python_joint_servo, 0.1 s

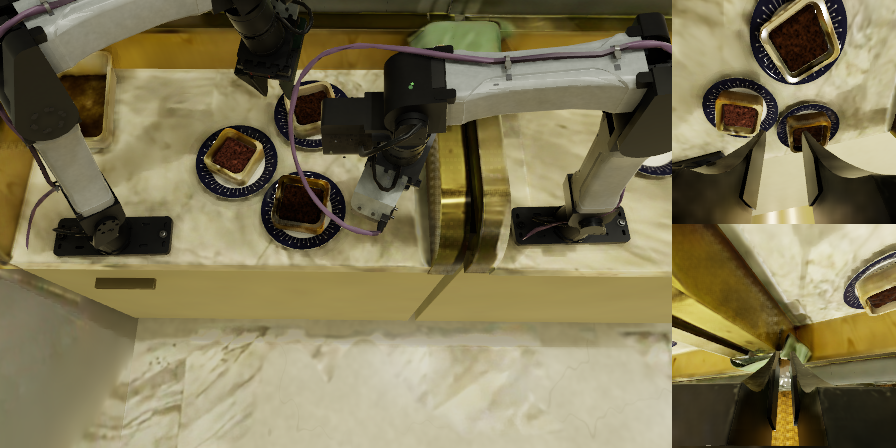R joints 87 103 92 -83 16 -68, 95 -101 166, 28 -7 -96, 41 91 5, 10. L joints -56 101 95 -70 -4 -40, 191 100 168, 20 -15 -97, -28 -96 10, 38. Camera -287 16 830, 35 -1 -94, -2 -100 0
right.servo_j([1.516, 1.797, 1.613, -1.447, 0.280, -1.186])
right.gripper.move(0.010)
left.servo_j([-0.974, 1.770, 1.657, -1.215, -0.075, -0.695])
left.gripper.move(0.038)

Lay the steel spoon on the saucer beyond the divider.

right.servo_j([1.443, 1.679, 1.524, -1.475, 0.303, -1.098])
right.gripper.move(0.000)
left.servo_j([-0.921, 1.744, 1.618, -1.180, 0.007, -0.611])
